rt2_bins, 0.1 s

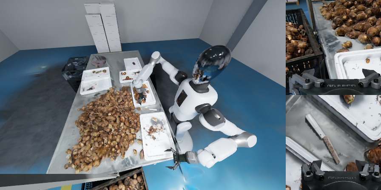R 351 -271 115, -15 20 -97, 82 58 0, 74. L 305 331 142, 79 -22 -57, -26 -96 2, 102. Camera 501 427 1052, -14 -66 -74, -98 21 0

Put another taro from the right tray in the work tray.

0 137 109 128 125 125 128 56 128 128 128 128 128 128 0
